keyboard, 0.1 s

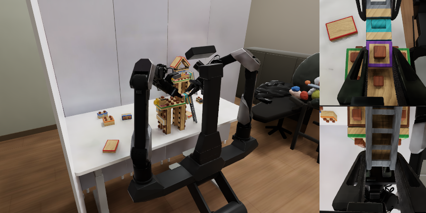R 167 404 1084, -71 59 -37, 46 -1 -89, 31. L 111 406 1055, 72 60 36, 44 1 -90, 31. Camera 613, 0 41 91, 100 0 0

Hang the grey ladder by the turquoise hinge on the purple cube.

R> x31 L> x31
